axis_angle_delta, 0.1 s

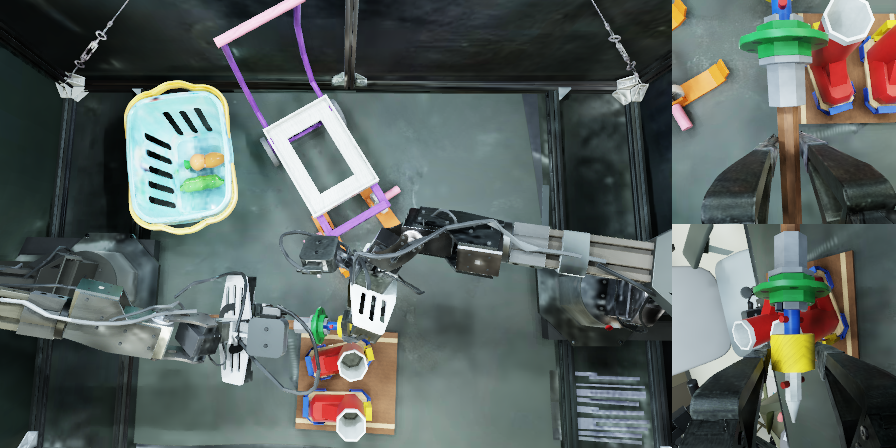R -56 -6 201, -58 37 -73, 73 -16 -66, 32. L -58 108 171, 0 -60 -80, -100 0 0, 12. Camera 3 7 866, 15 2 -99, 1 -100 -1

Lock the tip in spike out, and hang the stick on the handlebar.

right position: 0.0 0.8 -0.1; rotation: -0.55 0.08 -0.83 0.4; gripper: 0.0
left position: 0.0 0.0 0.0; gripper: 0.0
